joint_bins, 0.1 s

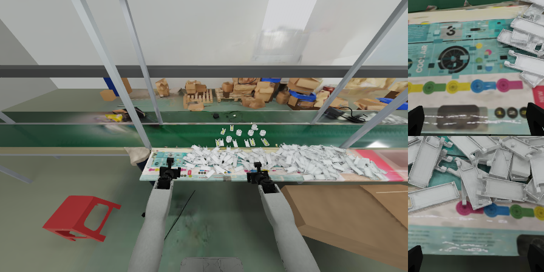R joints 7 -9 -1 97 0 -41 0, 585 -303 148, 76 -10 -64, 0 -99 15, 89. L joints -5 8 1 -98 0 40 0, 608 290 176, 80 9 -59, 1 -99 -13, 89. Torso joints -170. Base. Camera 157 62 898, 74 0 -67, 0 -100 0

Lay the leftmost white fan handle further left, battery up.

128 128 128 128 128 128 128 253 128 128 128 128 128 128 128 253 128 132 127 128
